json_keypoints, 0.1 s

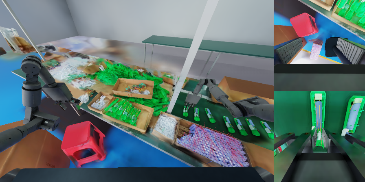R 628 -495 39, 1 -1 -100, -43 -90 1, 14. L 431 416 295, 2 -2 -100, -3 -100 2, 81. Base. Camera 56 0 774, 75 0 -66, -1 -100 -1
{"right": {"points": [627.8, -493.5, 159.1, 635.6, -479.9, 38.9, 621.2, -510.5, 39.3]}, "left": {"points": [429.0, 418.5, 414.7, 430.0, 366.1, 295.6, 432.8, 466.6, 293.9]}, "base": [0.0, 0.0, 0.000]}

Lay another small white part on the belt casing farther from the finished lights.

{"right": {"points": [627.8, -493.5, 159.1, 637.3, -476.4, 38.9, 619.5, -514.0, 39.3]}, "left": {"points": [429.1, 418.4, 414.8, 430.2, 366.0, 295.7, 432.8, 466.6, 294.0]}}
